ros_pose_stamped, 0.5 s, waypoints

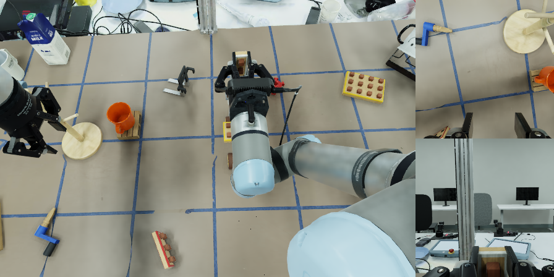R 617 -83 298, 100 1 -1, 1 -100 0, 32. L 417 322 309, 0 0 -100, 99 -17 0, 49. Camera 177 -20 802, 42 4 -91, -2 -100 -5
right_pose: {position: {x: 0.6173, y: -0.0829, z: 0.2984}, orientation: {x: -0.711, y: -0.002, z: -0.703, w: 0.004}}
right_gripper: {position: 0.0318}
left_pose: {position: {x: 0.4168, y: 0.3217, z: 0.3085}, orientation: {x: -0.765, y: -0.644, z: 0.001, w: 0.000}}
left_gripper: {position: 0.0491}

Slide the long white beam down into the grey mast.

right_pose: {position: {x: 0.6171, y: -0.0838, z: 0.2738}, orientation: {x: -0.712, y: -0.002, z: -0.702, w: 0.003}}
right_gripper: {position: 0.0004}
left_pose: {position: {x: 0.4168, y: 0.3217, z: 0.3084}, orientation: {x: -0.765, y: -0.644, z: 0.000, w: 0.000}}
left_gripper: {position: 0.0493}
